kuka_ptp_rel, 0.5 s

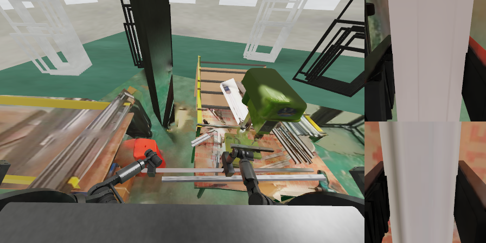R joints 112 -96 -48 -58 -28 70 77, 473 -351 54, 0 0 -100, -100 -1 0, 28. L joints 63 100 -68 -38 5 72 -134, 464 222 49, 0 1 -100, 100 2 0, 28. Torso joints 306. Base. Camera 61 1 1094, 68 0 -73, 1 -100 1

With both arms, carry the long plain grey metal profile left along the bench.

R: PTP_REL {A1 0.27, A2 -0.47, A3 -0.62, A4 0.83, A5 -0.52, A6 -0.39, A7 1.31}
R: GRIP(0.0)
L: PTP_REL {A1 0.81, A2 -0.92, A3 -0.41, A4 -1.78, A5 -0.27, A6 0.61, A7 0.99}
L: GRIP(0.0)
